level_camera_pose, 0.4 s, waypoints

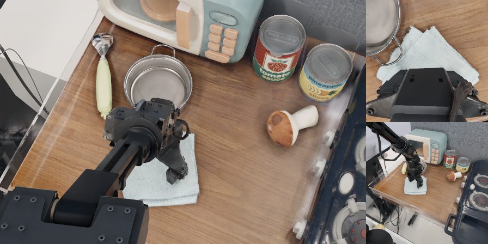R -35 754 274, -1 100 2, 75 2 -66, 51. Camera 770, 0 91 40, 100 0 0
R491688319499600502575502434051

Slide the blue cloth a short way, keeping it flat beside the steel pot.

R486688316499600501555501416051
